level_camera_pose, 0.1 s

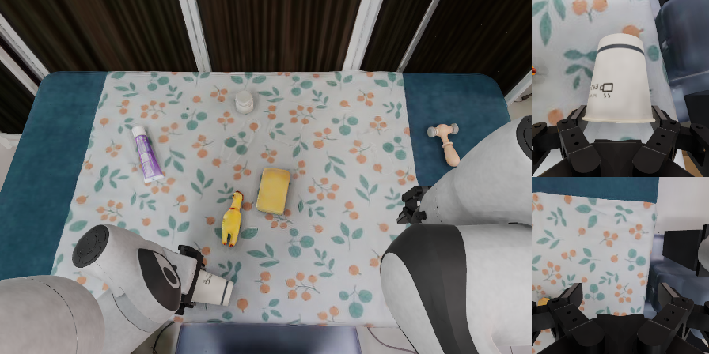R 223 562 125, 0 100 -2, 4 -2 -100, 85. L -170 830 100, 30 95 -6, -21 0 -98, 70. Camera 867, -1 91 41, 100 1 0
R556641281500600498504498400085 L458707275530595494479500402070

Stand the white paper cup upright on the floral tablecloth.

L457707275530595494478500402070
